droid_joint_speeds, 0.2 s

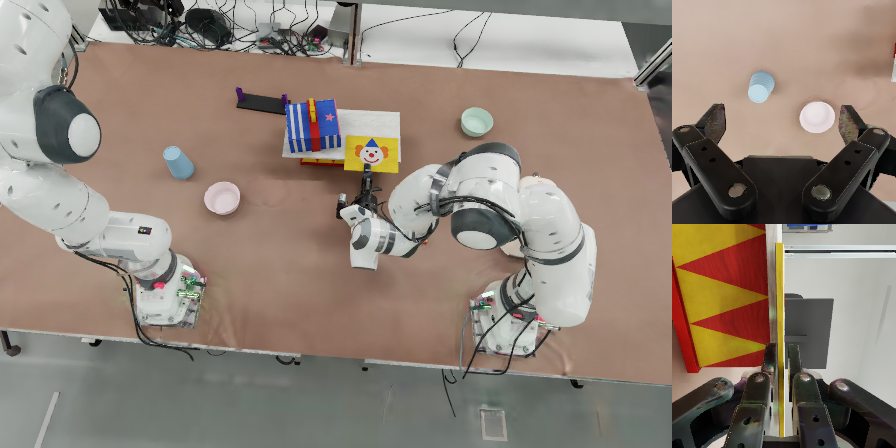R joints 73 37 1 -126 -106 93 76, 389 -73 119, 100 1 0, 0 0 100, 8. L joints -2 -5 -4 -91 1 87 0, 522 499 501, -1 2 -100, -6 -100 -2, 85. Camera -292 -4 1190, 40 2 -92, 8 -100 2

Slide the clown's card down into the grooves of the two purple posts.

[0.00, -0.01, 0.00, -0.02, -0.01, 0.02, 0.01, 1.00, 0.00, 0.00, 0.00, 0.00, 0.00, 0.00, 0.00, 0.00]
